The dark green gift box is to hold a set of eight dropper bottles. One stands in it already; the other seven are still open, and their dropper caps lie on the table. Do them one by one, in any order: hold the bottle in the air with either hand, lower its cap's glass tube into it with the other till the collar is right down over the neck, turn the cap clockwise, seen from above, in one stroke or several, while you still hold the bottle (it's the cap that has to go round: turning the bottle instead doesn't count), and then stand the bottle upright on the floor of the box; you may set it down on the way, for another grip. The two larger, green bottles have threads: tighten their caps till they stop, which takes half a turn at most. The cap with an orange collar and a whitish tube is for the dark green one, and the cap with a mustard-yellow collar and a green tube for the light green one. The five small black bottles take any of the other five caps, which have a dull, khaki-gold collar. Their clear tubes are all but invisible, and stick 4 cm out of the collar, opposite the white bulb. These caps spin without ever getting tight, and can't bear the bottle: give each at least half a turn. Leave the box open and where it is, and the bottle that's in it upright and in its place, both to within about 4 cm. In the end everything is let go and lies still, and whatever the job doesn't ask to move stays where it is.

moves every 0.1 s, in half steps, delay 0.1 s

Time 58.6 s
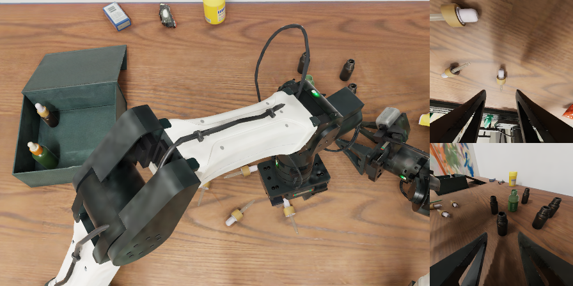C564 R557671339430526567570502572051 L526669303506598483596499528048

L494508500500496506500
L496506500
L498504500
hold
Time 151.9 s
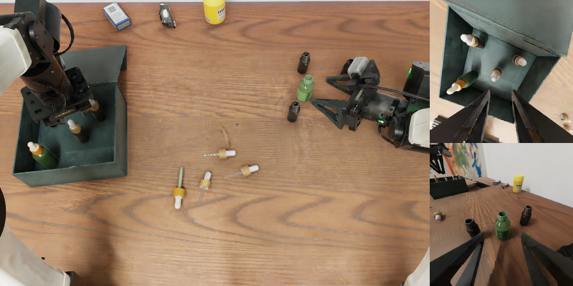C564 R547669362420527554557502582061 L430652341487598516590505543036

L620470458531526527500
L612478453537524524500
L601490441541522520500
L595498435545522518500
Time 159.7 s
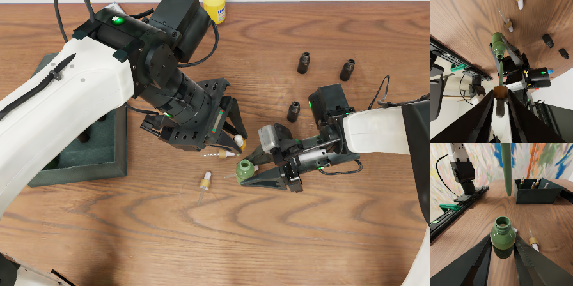C564 R504660312406528484484504599033 L504631312560578486535490593022

R495480486502496506490 L515492483494504492490
R495480486502496506490 L515488483494504492490
R495482488504498506490 L513488483494504492490
R498486492504498506490 L513488485494504490490
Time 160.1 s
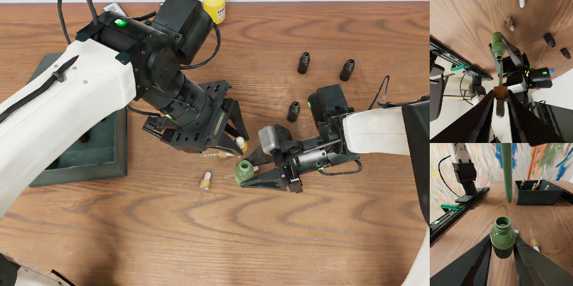C564 R503659311405527483483503598033 L504631312561578485535490593022

R498492496 L511490487496504492490
L508492492496502494490
L504496494
hold
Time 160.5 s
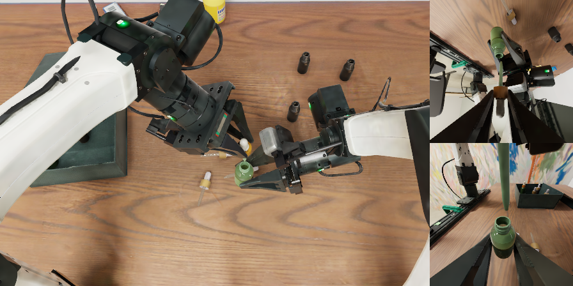C564 R503658310405525482482502598033 L506630310563576482536491593022

hold
hold
hold
R502500504 L498506500
R502500506 L498514502498500502490
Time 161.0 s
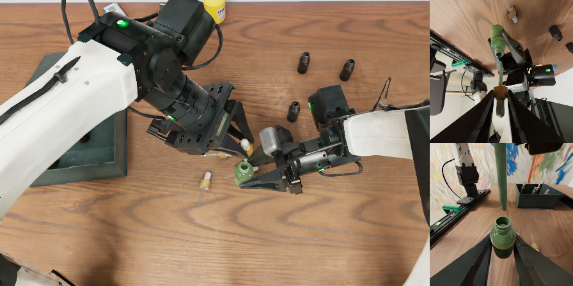C564 R503658310405525482482502598033 L506630310563575482536492593022

R502500508 L500516504
R500500510 L500518506
R500498510 L500516504
R500498510 L500512504
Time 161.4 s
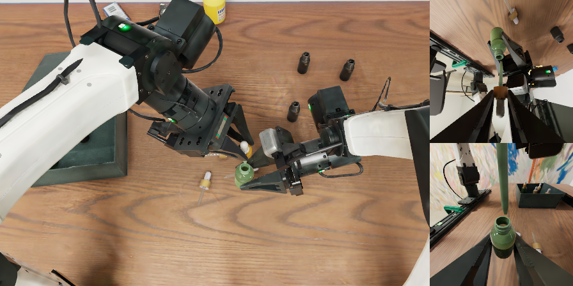C564 R503658310405525482482503598033 L505632310563575481536492593022

R500500510 L500508506
R500500510 L500508506
R502500508 L500508506
R502502504 L500508506
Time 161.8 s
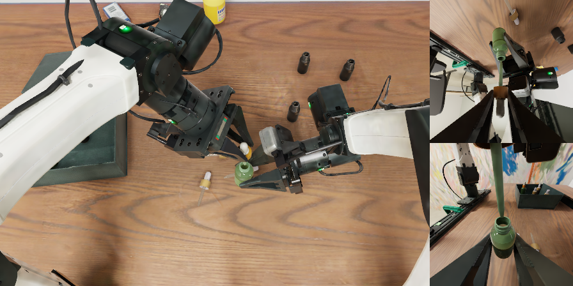C564 R503657311405525482482501598033 L505632310563575481536492593022

R502504502 L500506504
R502504500 L500504504
R500504500
R500504500
